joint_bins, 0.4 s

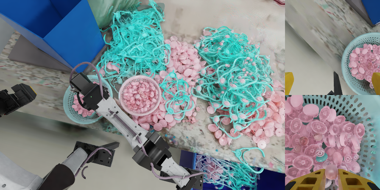R joints 60 139 132 -56 0 -17, 285 273 114, 22 40 -89, 96 -24 13, 13. L joints 58 76 98 -85 6 10, 160 450 310, 33 32 -89, 72 -69 1, 94. Camera 151 3 752, 27 6 -96, 22 -98 0

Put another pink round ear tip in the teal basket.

129 132 128 133 129 126 25 128 128 128 128 128 128 255
